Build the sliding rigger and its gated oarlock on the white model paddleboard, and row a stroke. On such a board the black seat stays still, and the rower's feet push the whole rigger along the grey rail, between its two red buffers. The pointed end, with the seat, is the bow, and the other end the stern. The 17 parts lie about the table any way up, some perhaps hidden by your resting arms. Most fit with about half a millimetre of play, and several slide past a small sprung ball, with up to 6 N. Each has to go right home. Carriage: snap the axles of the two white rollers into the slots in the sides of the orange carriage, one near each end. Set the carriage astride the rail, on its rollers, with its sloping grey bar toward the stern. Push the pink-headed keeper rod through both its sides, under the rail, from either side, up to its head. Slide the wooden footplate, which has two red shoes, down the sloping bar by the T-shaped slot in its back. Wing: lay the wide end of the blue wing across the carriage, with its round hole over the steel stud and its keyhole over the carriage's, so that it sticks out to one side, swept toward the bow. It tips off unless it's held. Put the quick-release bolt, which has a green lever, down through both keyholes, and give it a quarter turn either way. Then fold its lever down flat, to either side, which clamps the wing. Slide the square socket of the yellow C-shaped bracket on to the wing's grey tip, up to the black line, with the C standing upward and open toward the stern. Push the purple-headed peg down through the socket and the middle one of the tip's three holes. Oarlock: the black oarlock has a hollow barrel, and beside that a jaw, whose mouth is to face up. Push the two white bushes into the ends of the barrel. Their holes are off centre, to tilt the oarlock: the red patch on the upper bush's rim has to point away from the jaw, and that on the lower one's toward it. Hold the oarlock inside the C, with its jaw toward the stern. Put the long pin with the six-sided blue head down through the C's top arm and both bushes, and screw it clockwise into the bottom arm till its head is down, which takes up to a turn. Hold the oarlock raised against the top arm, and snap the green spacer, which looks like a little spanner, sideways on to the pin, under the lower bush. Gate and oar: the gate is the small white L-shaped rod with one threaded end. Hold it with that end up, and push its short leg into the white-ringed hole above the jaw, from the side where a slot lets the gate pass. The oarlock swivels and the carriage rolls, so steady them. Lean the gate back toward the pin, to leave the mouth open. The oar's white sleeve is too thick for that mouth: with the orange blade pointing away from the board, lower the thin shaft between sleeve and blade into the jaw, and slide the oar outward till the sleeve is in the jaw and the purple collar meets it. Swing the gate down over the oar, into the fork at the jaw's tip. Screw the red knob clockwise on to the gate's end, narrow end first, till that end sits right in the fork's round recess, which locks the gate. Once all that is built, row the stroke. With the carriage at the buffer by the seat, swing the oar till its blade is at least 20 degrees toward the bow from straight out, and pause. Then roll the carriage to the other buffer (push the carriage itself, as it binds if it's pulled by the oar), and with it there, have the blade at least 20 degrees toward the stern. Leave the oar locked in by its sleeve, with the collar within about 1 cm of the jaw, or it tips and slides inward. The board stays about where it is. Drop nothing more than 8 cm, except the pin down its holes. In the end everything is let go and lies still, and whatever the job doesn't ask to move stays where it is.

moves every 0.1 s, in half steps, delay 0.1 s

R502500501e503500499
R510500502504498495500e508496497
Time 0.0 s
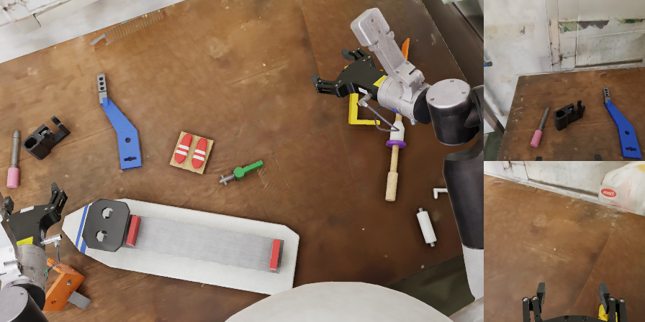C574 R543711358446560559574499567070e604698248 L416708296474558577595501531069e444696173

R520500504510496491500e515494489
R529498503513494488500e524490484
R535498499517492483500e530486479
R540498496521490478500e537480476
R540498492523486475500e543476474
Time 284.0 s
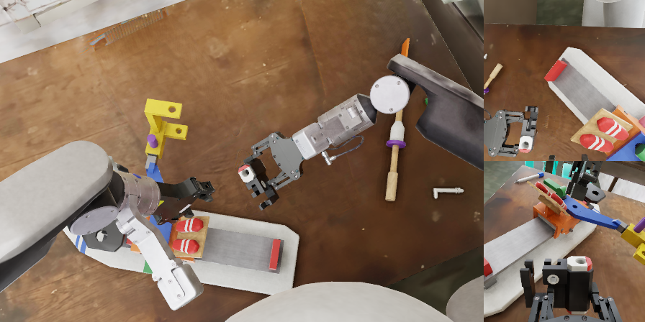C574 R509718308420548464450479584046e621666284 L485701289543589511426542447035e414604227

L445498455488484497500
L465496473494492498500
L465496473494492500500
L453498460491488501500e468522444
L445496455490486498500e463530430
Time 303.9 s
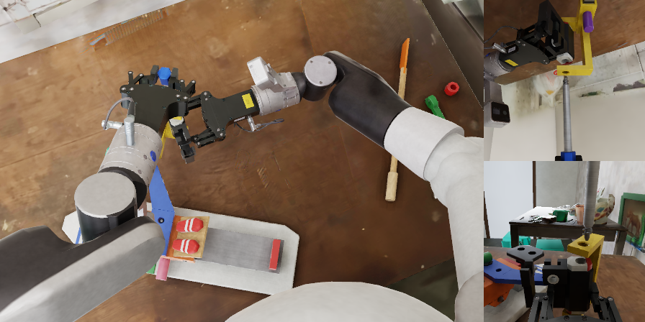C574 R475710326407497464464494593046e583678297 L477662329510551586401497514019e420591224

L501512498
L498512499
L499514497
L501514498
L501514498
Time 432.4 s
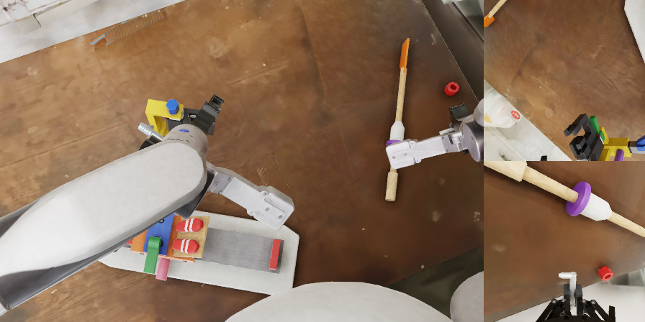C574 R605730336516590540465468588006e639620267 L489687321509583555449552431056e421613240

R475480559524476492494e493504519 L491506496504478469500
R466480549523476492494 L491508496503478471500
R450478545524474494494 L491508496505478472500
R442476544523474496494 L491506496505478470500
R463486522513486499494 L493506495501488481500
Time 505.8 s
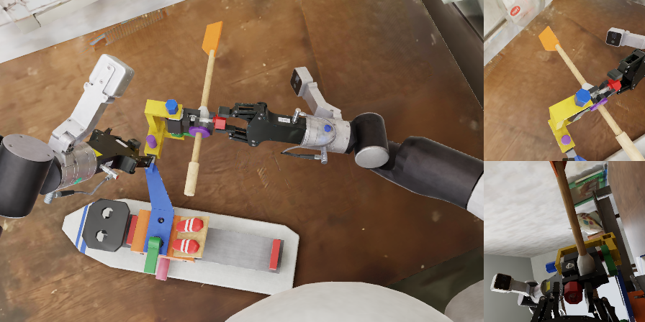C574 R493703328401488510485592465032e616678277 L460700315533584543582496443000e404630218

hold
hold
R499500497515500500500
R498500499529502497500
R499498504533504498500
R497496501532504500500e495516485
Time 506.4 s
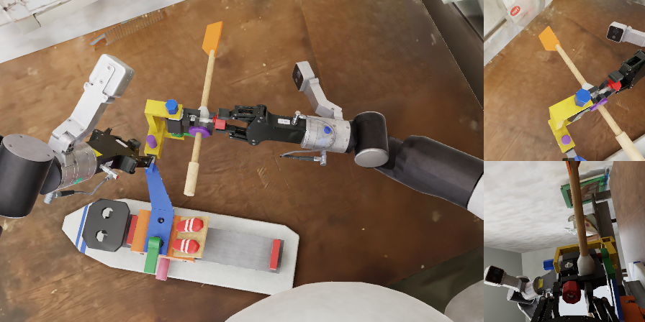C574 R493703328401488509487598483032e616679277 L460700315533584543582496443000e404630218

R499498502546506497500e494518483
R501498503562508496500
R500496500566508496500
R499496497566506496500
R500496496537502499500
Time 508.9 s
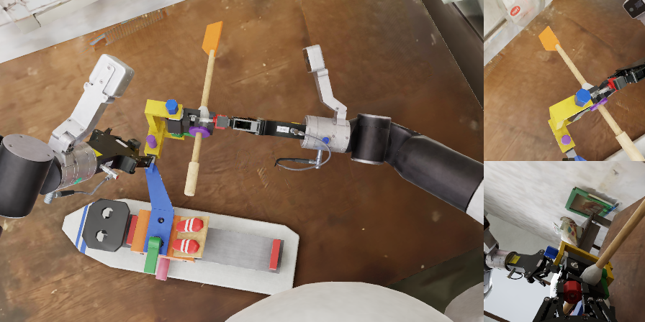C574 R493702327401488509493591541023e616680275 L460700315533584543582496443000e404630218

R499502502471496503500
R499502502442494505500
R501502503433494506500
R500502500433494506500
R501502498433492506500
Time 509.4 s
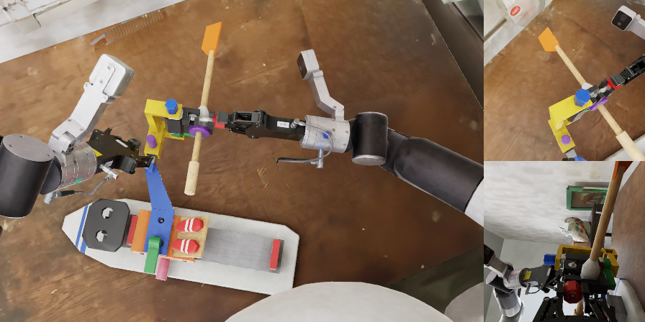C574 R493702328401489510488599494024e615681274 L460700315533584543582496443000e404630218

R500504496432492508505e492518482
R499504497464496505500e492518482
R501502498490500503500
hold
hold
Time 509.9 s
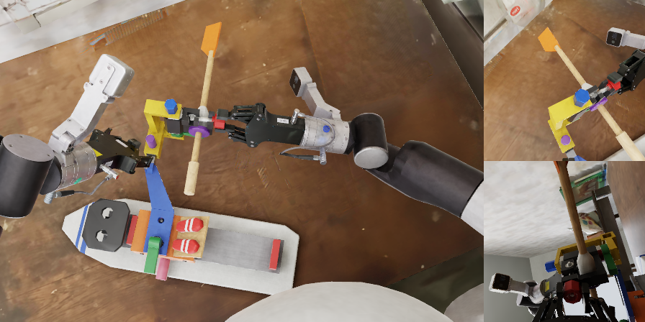C574 R493703327401488510486592465024e615683273 L460700315533584543582496443000e404630218

hold
R500502500500500500514
R500502500500500500509
R500502500500500500505
hold
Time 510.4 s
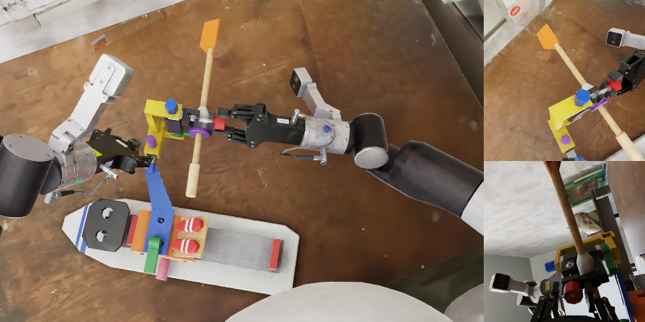C574 R493703327401488509486592465033e615683273 L460700315533584543582496443000e404630218

hold
hold
hold
hold
R511500500
R522502500
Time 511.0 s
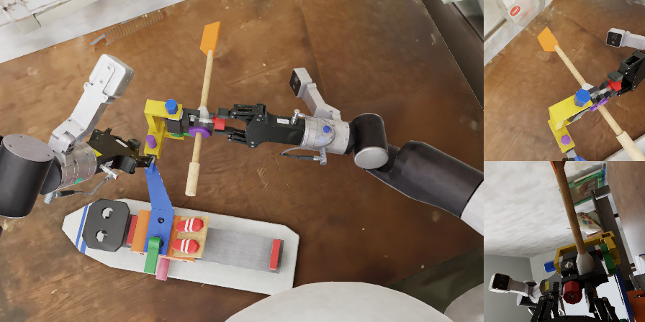C574 R493703327401488510485592465033e615683272 L460700315533584543582496443000e404630218

R530504499
R534502496e516500476
R532502495e513504473
R527504496
R514502497545506494500
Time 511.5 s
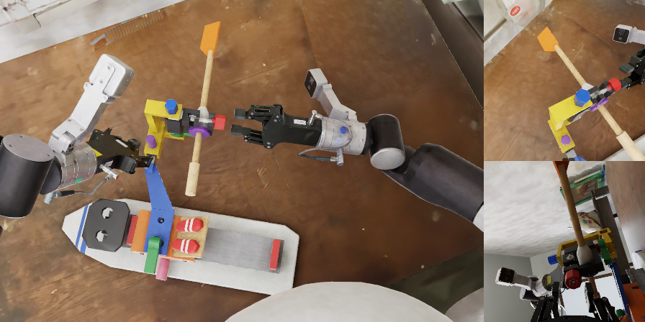C574 R501703327401488510485592465033e618683268 L460700315533584543582496443000e404630218

R504500500592512489500 Le501486503
R500492500606512492500e490522477 Le501484503
R499494497609512491500e490516481 L499498504
R499494497611512492500 L501498503
R500494496604510492500
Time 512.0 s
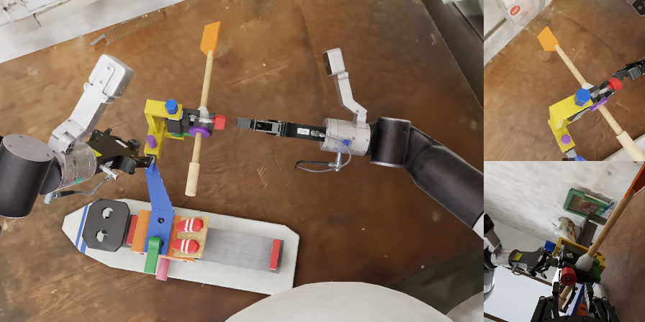C574 R502704327401489510495588547033e617685265 L460700315533584543582496443000e404628219

R499496497601510490500 L500486494499510504500
R499496497601510490500 L501474486498520506500
R499496497602510493500 L500462483498528510500
R500498500602512493500e488512491 L498460478496534511500
R499498502601512490500e487516489 L500460478496534511500
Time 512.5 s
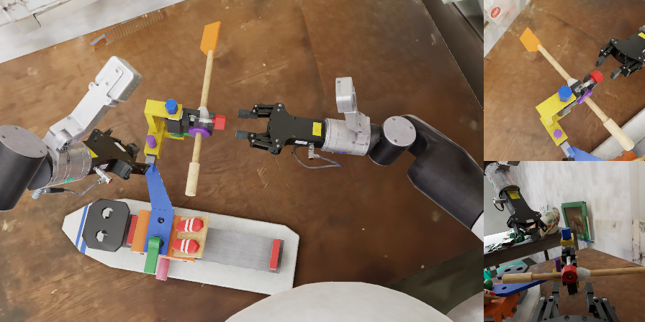C574 R501704326401489509509498600033e617685265 L461694310537587532569498427000e405622219

R500496504600514492500 L497466480497534512500
R497472507560498496504 L500480478497536512500
R493452508515482495500 L498494478497536512500
R492434516509474493500 L501502477496534511500
R490426515512472492500 L500504478496532511500
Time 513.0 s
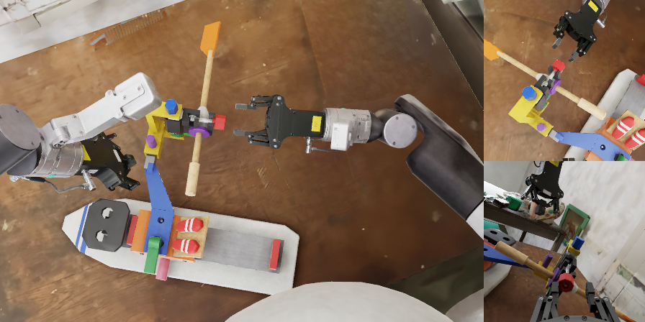C574 R500698327400491499503454589036e615686268 L461690304536591519544501410000e407613221

R492444516510482495500 L499502487497522507500
R491446518511480494500 L500502485497522507500
R488442515511472489500 L501504477496532511500
R487436523518472488500 L501504475496536511500
R487450523519474484500 L501506477496536511500
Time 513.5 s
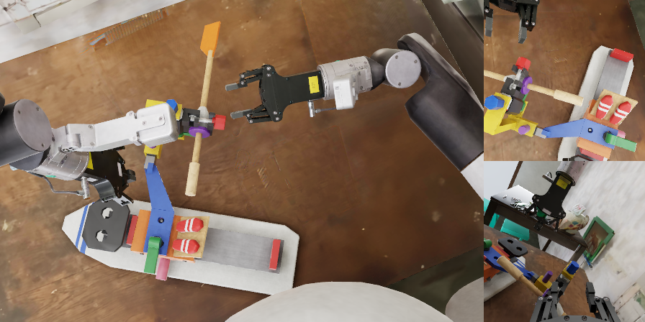C574 R498684330404504473475446581037e608678284 L461691298531595504515500401000e411608225

R485458522519474484500 L499506476495536513500e525468518
R486462520519474484500e458446569 L501506475495536513500e529462520
R484468519520476482500e468426569 L500504474495536513500
R489476522523478479500 L500504474496536511500
R489490522525482480500 L502508473496538511500
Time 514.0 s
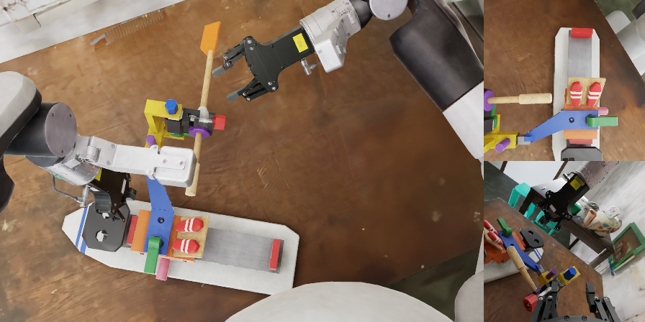C574 R494678333415525453448442562037e598665300 L461693291520598491482495402000e417602230

R493502523527486476500 L500510472496538511500e534466518
R493508519527486476500 L502524473494536510500e536468523
R491510518527486474500 L497534475494536515500
R489512517527486474500e462426526 L500546472495536513500
R489514517527486476500 L504554469494536510500
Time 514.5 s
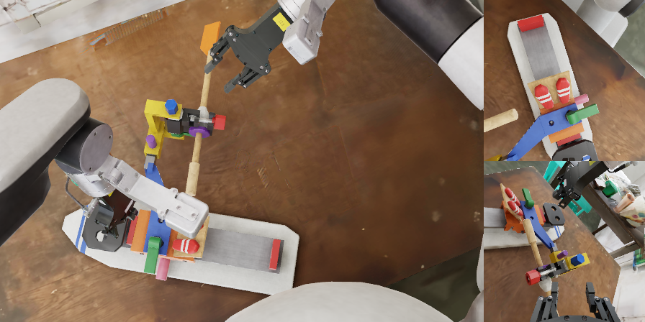C574 R493682337431554452428444541037e591645310 L461700285505598483451488414000e423598235

R489526517527492476500 L505550472493532508500
R490536515527496476500 L505542476495526507500
R489542511527498476500 L503524486497514503500e518496514
R488542508524498477500e479462505 L503508493e514492508
R491524501514498486500e483462504
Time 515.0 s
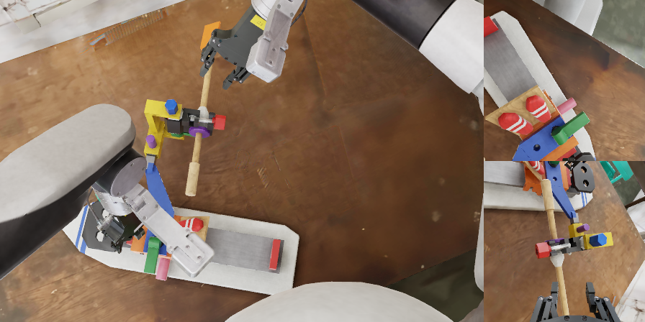C574 R491693341447577465415454526037e585637312 L461708280497598479437482425000e427600239

R496520505513498488500
R495524507516498487500
R493524502513498488500
R491518501510500491500
R494510500504500495500e489476500
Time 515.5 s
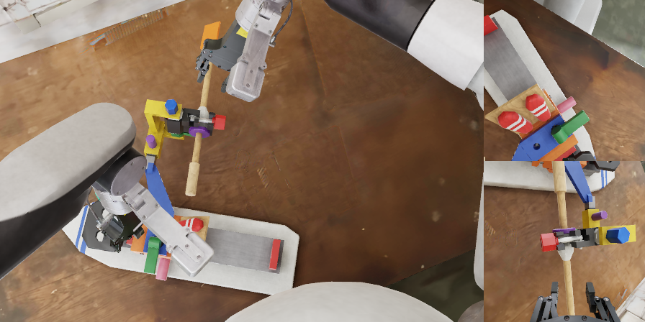C574 R490699343457587475410461521037e581632313 L461708280497598479437482425000e427599239

R496506499503498497500e489474500
R502508507509500495500
R497510503509500495500
R496510500507498494500
R496510500507498494500
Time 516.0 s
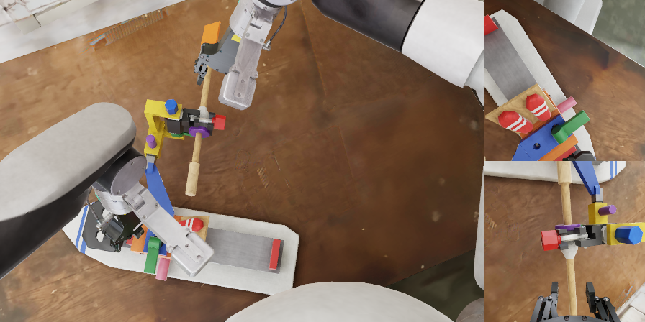C574 R489702344461590479408464519037e579629313 L461708280497598479437482425000e427599239

R496508500504500495500
R496502499e492484499
Re494484500
R500498504
hold
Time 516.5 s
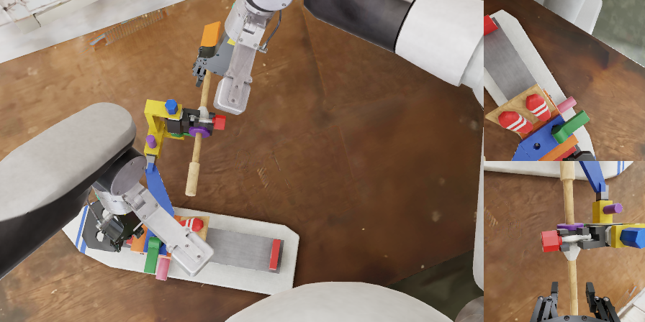C574 R489704344463591481408466519037e577627313 L461708280497598479437482425000e427599239

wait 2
R494504498 L499510497
R493512495 L500518496
R492522493 L499526491
R493526491 L500528489
R490526492 L500528489
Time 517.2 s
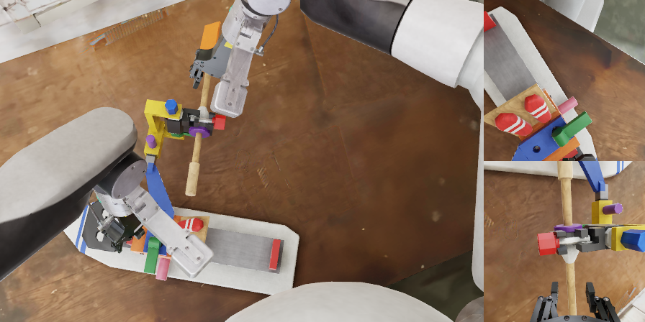C574 R487706343462591481408466518037e576628313 L461711280497598480437483424000e427601240

R492524493 L500528489
R493522495 L502524490
R495518496 L502520490
R485508500500498500500 L500512494e487520499
R476498506 L500506496e486518497
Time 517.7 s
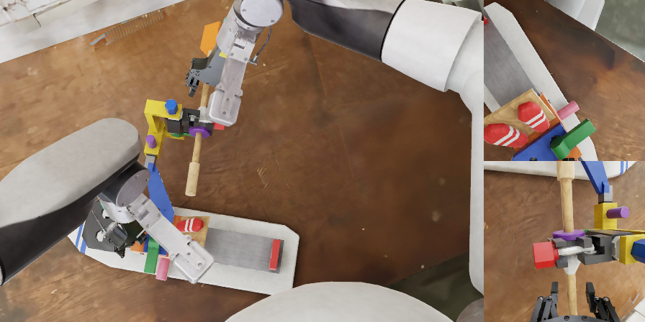C574 R485711343463591481408466518037e573630313 L461716279496598480437482425000e427603241

R478496506502498501500 L504504495
R487500506502496501500
R488502508500494500500
R486502509500494500500
R482502508500494500500
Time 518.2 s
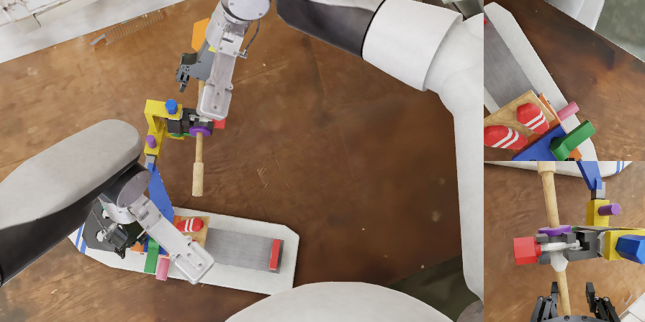C574 R480710345463591480407465514037e567631313 L461716278497598480437482424000e425605241

R482502508500494500500
R488502504
R490502503500496500500e482494497
R490500503e480494496
R489498506502496501500
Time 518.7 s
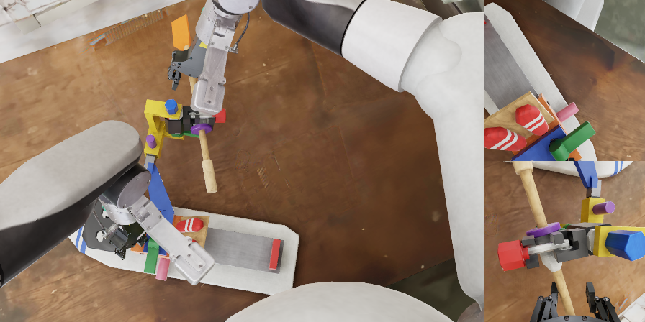C574 R477710346464591479407465510037e561632313 L461717278497598479437482425000e425605241

R488500504
R488502502502496501500
R492502499
R494502500
R496502500
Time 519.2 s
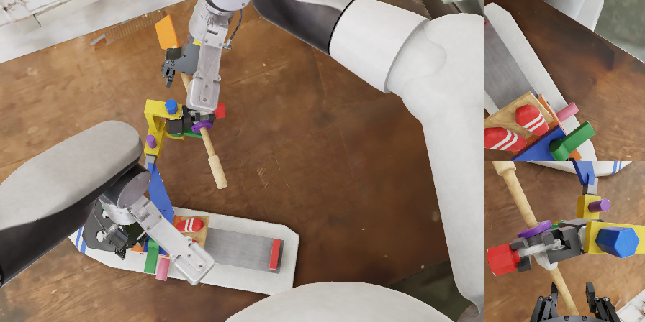C574 R475710347464591479407464507037e558632312 L461717278497598479437482425000e425605241

hold
hold
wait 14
R514504497 L504500500
R527508496 L509500499
R530504501 L513500499
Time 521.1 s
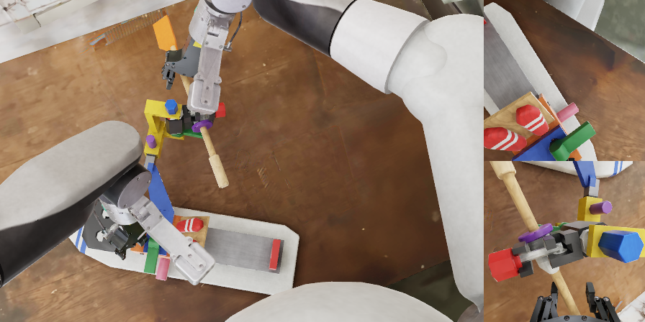C574 R477711346464591478407464507037e560632312 L462717278497598480437482424000e425605241

R523500501500502500500 L514500497
R524498499500504500500 L517500496
R530500499501504498500 L521500495
R538500496501506498500 L525500497
R541498495 L527500498
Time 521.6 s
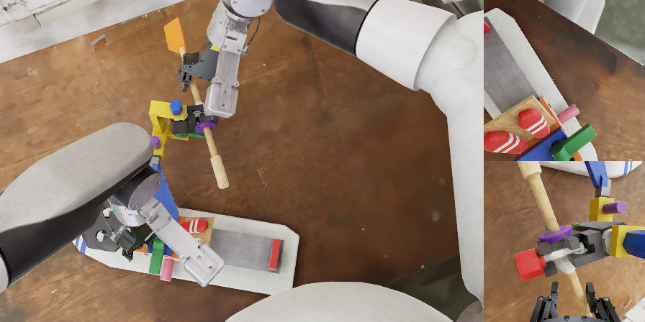C574 R484712345464591479407465510037e569630313 L465716277496598479437482424000e427605242

R548498493500506500500 L529500497
R549500491500508500500 L532500495
R555500487498506499500 L535500494
R555498485498506499500 L535500494
R556498483500508500500 L536500495
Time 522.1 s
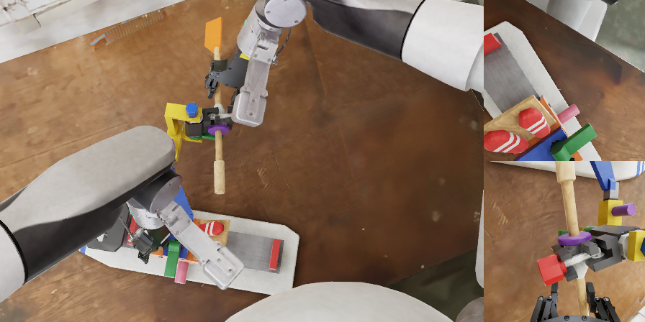C574 R497712342463591480407466515037e583628312 L472716276496598479437482424000e430605245

R557500482500508500500 L536502495
R556500479498508499500 L539502494
R554498478499508502500 L539500494
R550498477499508502500e565508476 L539500494
R548498476498510499500 L536500495
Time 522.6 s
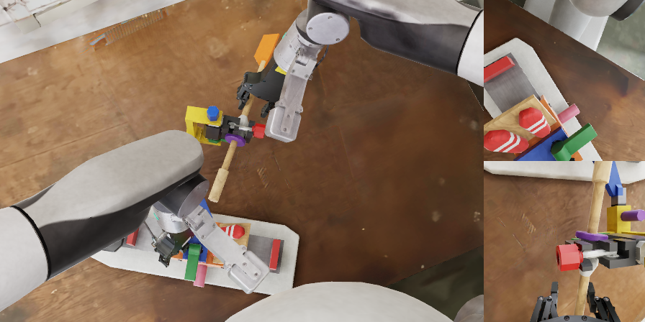C574 R510712336462591482409466522037e598627308 L480716275496598479437482424000e434605248

R544498475498508499500 L535500494
R543498474500506500500 L535500494
R539498477500508500500 L535502494
R535498477499508502500 L533502494
R520498487 L521500495
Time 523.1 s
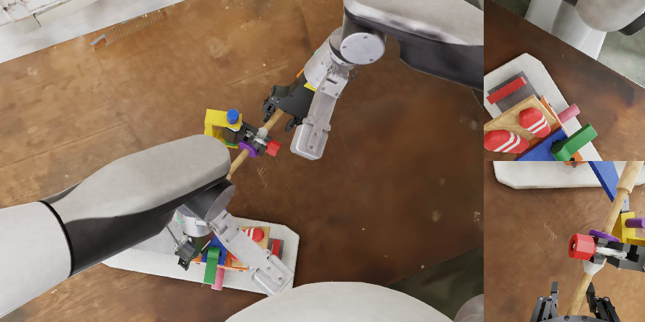C574 R520712329461590483410466528037e610628303 L488717274496598479437482424000e438606250

R515498489500504500500 L519500497
R516498487 L520500497
R517500490500502500500 L518500498
R514500491 L515500500
R513498490500504500500 L513500501
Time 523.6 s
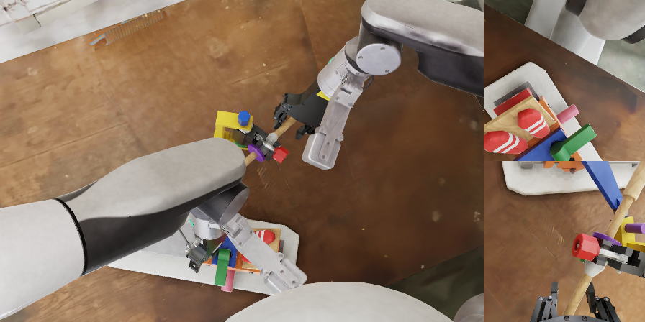C574 R524712326460590484411466530037e615628299 L492716273496598479437482424000e440606252

R512498492 L513500499
R509500495 L511500500
R509500495 L511500500
R510500491500502500500 L513500501
R509500495e512510492 L511500500
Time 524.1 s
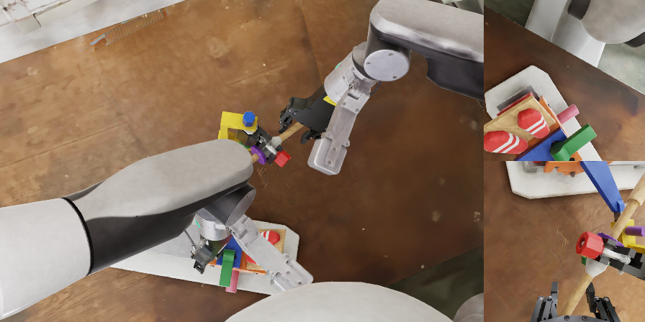C574 R526712324460590484412466532037e618629297 L494716273496598479437482425000e441607252

R505500498 L508500501
R504502495 L506500500
R504500495 L506500500
L506500502
L506500502
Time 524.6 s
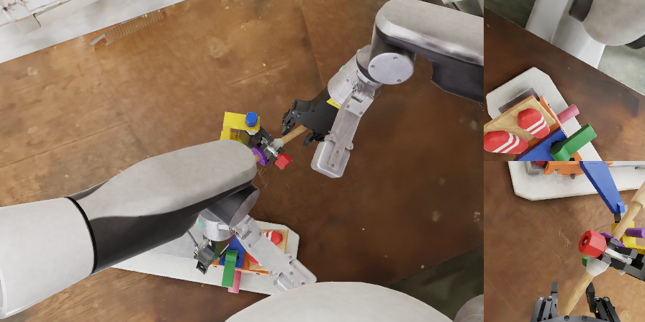C574 R527712324460590484412466532037e619630296 L494716273496598479437482424000e441607253

L504500501
L504500500
L504500500
L504500500
L504500500
L504500500
L504500500
L504500501
L504500501
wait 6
R499498502500502500515 L502498501
R499494504500502500515 L499494502
R501486503500500500509 L496486505
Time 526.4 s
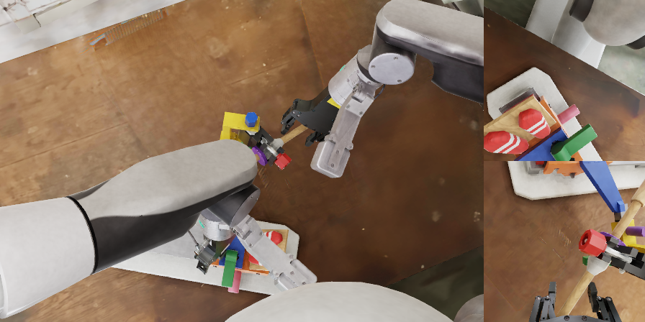C574 R527711324460590485412466533046e620630296 L494716273496598479437482424000e441606252

R502480505 L493478506
R506472507 L490468509
R512468507 L487462510
R516460508 L470464505501498503540
R519456507 L455468499501498503540
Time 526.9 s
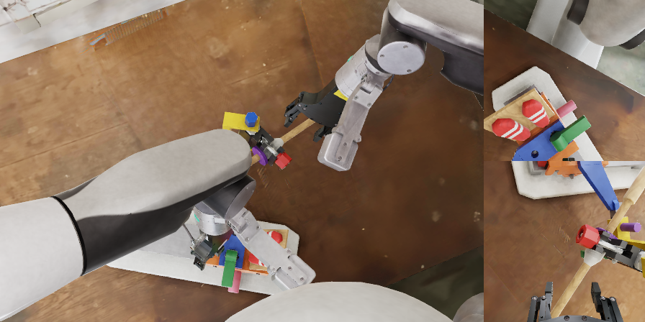C574 R529706325460591484412467533051e621629295 L493710274497598479437482425005e439603250

R518454509 L437476490501500503540
R518454509 L426482486501500503521
R512466507 L444488489501498503508e483466467
R508476507 L452490492e492464471
R509480506 L449488493
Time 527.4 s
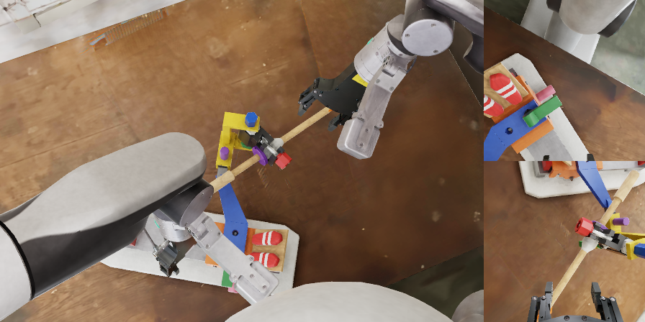C574 R534696326460590484412467533051e625628291 L481706271497598479437482424050e432597242

R509480506 L451490494
R506484507 L459492495
R502490505 L474494496
R501496503 L478494496
L476496495
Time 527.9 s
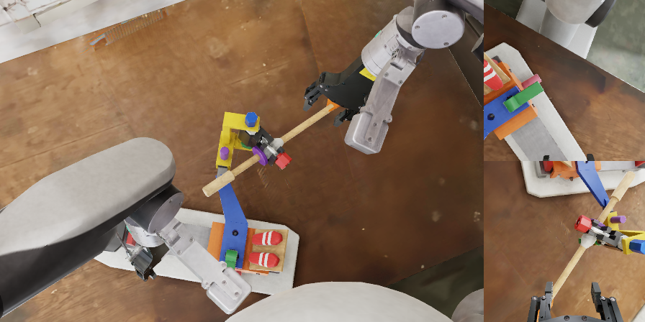C574 R535693327460590485412467533051e625628290 L472704269497598480437483424050e428594237

L475496497e498488488
L479496498e500488489
Re497486501 L481494499
Re497484501 L482496497
R499496504 L479496498
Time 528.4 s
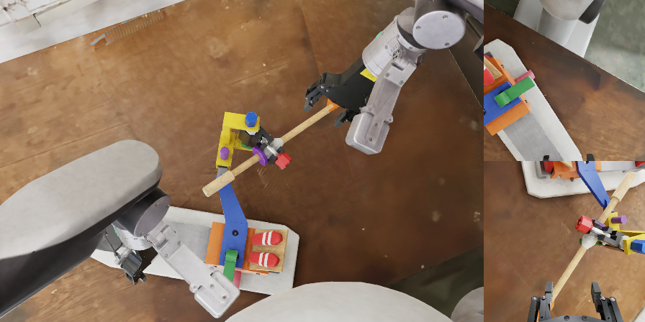C574 R536693327460590484412467533051e625627290 L469703268497598480437482424050e427592234

R497496503 L483496500
L487496499
L492498499
L492498499
L491498501
L493498502
L493498502
L493498502
L493498502
L493498502
L493500502
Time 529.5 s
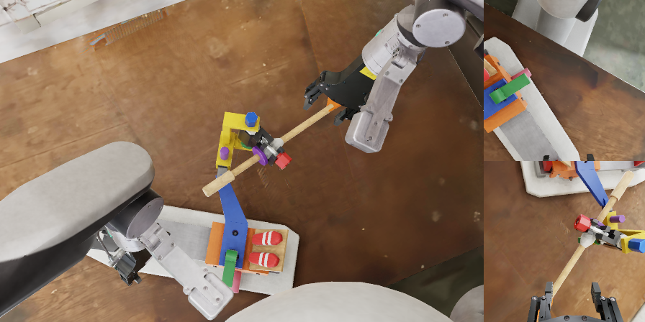C574 R535693327460590485412466533051e625626290 L467703267497598480437482424050e427592233

L496500500
hold
hold
hold
hold
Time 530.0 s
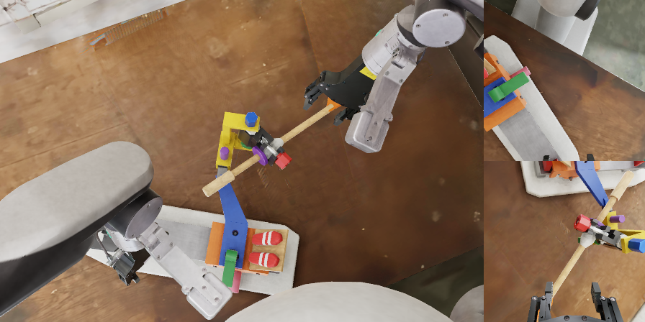C574 R535693327460590485412466533051e625626290 L467703267496598480437482424050e426592233

hold
hold
hold
hold
hold
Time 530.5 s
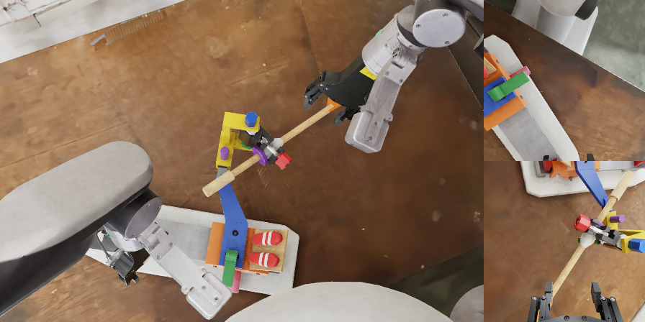C574 R535693327460590485412466533051e625626290 L467703268496598480437482424050e426592233

hold
hold
hold
hold
hold
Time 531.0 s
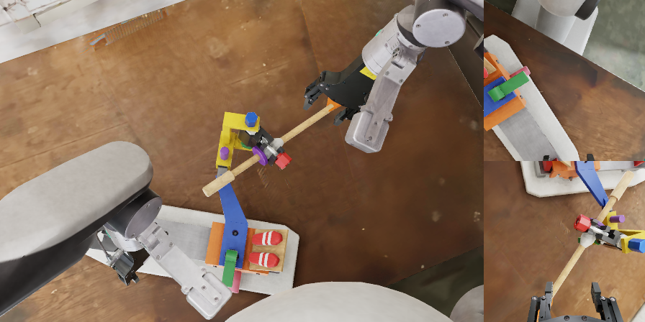C574 R535693327460590485412466533051e625626290 L467703268496598480437482424050e426592233

done
